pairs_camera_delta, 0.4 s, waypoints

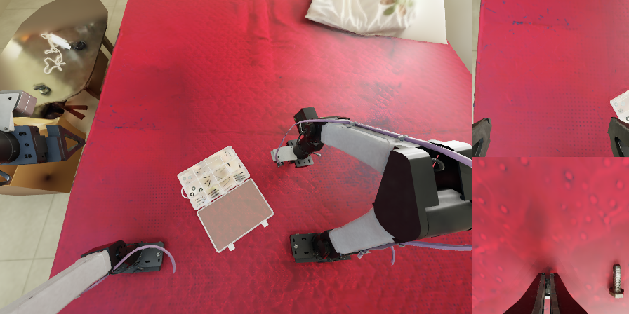R 221 17 650, -8 39 92, -19 -91 37, 4. L -400 -30 362, -4 -13 99, 100 -7 3, 90. Camera 633, 0 -34 -94

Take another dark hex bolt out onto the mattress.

R: position x=-6 y=-11 z=+2 rotation rx=+1.5 ry=-1.9 rz=-0.3 grip=+15 | L: position x=+0 y=+0 z=+0
